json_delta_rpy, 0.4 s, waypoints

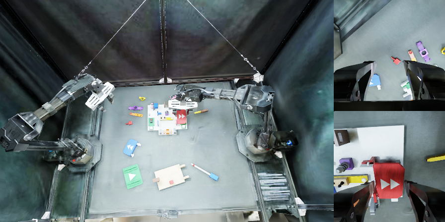R 176 -80 52, -9 2 -100, -6 -100 -1, 52. L 195 304 171, 0 0 -100, 79 -62 0, 45. Camera -269 8 1036, 44 -1 -90, -5 -100 -2

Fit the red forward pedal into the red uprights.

{"right": {"position": {"x": 0.7, "y": 6.5, "z": -1.5}, "rotation": {"roll": 1.6, "pitch": 7.6, "yaw": -0.1}, "grip": 0.69}, "left": {"position": {"x": -0.1, "y": 0.0, "z": -0.1}, "rotation": {"roll": 0.0, "pitch": 0.0, "yaw": -0.1}, "grip": 0.70}}
